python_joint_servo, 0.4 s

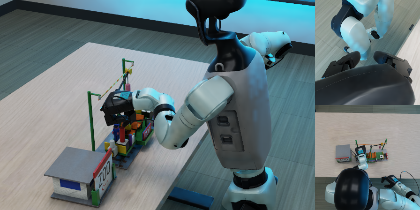R joints 29 -72 19 -8 -18 -31 -19, 66 -179 60, -39 53 -76, 80 60 1, 25, tips -11 65 126, -10 98 124, -47 42 56. L joints -50 -4 -47 18 82 74 -29, 336 2 104, 20 -16 -97, 98 5 20, 32, tips 12 59 127, 12 99 130, 46 40 54. Camera -291 1056 861, 37 -79 -50, -91 -42 0
right.servo_j([0.508, -1.260, 0.324, -0.137, -0.315, -0.542, -0.338])
right.gripper.move(0.025)
right.move_thumb(-0.011, 0.065, 0.126)
right.move_index(-0.010, 0.098, 0.124)
right.move_middle(-0.047, 0.042, 0.056)
left.servo_j([-0.869, -0.071, -0.823, 0.306, 1.439, 1.297, -0.502])
left.gripper.move(0.032)
left.move_thumb(0.012, 0.059, 0.127)
left.move_index(0.012, 0.099, 0.130)
left.move_middle(0.046, 0.040, 0.054)

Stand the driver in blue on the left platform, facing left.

right.gripper.move(0.031)
left.servo_j([-0.783, 0.056, -0.964, -0.032, 1.626, 1.348, -0.760])
left.gripper.move(0.039)
left.move_index(0.012, 0.098, 0.130)
